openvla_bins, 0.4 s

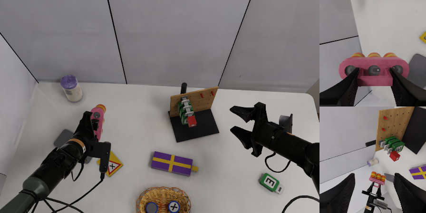R 212 38 712, -61 -36 71, 16 82 55, 64. L -211 73 823, 12 -30 95, -21 93 32, 48. Camera 942, -1 -46 -89

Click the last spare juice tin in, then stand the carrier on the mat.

128 128 128 128 128 128 167 93 134 137 90 120 50 9
